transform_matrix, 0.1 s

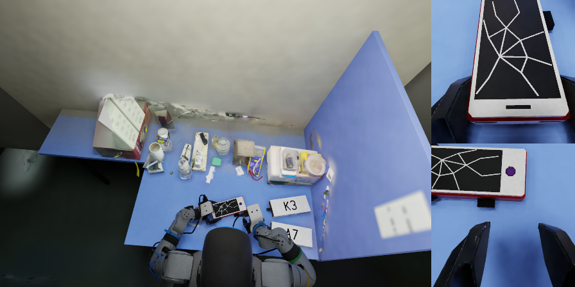R 198 -101 76, 54 22 -81, 37 -93 -1, 42. L 231 36 11, 30 -82 -48, -94 -34 0, 69. Camera 6 42 1026, 50 2 -87, 8 -100 2
right matrix: 0.756 0.366 0.543 0.198 0.289 -0.931 0.225 -0.101 0.588 -0.013 -0.809 0.076; gripper: 0.042
left matrix: 0.161 -0.940 0.299 0.231 -0.455 -0.340 -0.823 0.036 0.876 -0.003 -0.482 0.011; gripper: 0.069

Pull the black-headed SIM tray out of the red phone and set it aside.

right matrix: 0.768 0.363 0.528 0.200 0.290 -0.932 0.218 -0.088 0.571 -0.014 -0.821 0.068
left matrix: 0.162 -0.940 0.299 0.231 -0.455 -0.340 -0.823 0.036 0.876 -0.003 -0.483 0.012; gripper: 0.058
